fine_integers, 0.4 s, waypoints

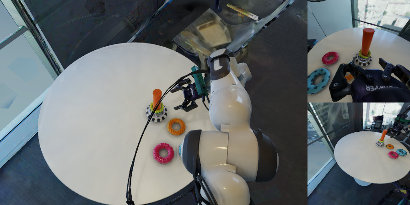R 660 -132 116, 13 85 -51, 99 -14 2, 88. Camera 164 99 1013, 49 -14 -86, -27 -96 0
66045,-13155,11632,-17150,-15026,-9988,8760

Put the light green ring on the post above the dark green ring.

66346,-13274,11741,-17037,-14911,-9830,8729
